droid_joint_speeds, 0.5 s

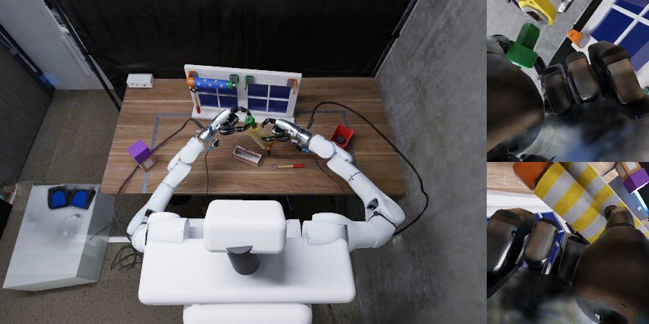R joints -39 -63 -37 -103 20 15 14, 523 -65 222, -12 88 -47, -99 -15 -2, 40, tips -25 -137 245, -24 -190 246, -5 -142 145, 20 -138 143, 37 -147 131. L joints 50 36 23 -102 -9 -22 -11, 516 -2 328, -8 -99 -10, 99 -9 13, 34, tips -44 145 231, -44 190 229, -20 155 132, 0 156 130, 15 166 116. Camera -180 -10 1308, 46 2 -89, 2 -100 -2

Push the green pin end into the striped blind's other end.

[0.00, 0.00, 0.00, 0.00, 0.00, 0.00, 0.00, 0.84, 0.000, 0.000, 0.000, 0.000, 0.000, 0.000, 0.000, 0.000, 0.000, 0.000, 0.000, 0.000, 0.000, 0.000, 0.000, -0.01, -0.04, 0.03, 0.07, 0.03, -0.05, 0.01, 0.89, 0.000, 0.000, 0.000, 0.000, 0.000, 0.000, 0.000, 0.000, 0.000, 0.000, 0.000, 0.000, 0.000, 0.000, 0.000]
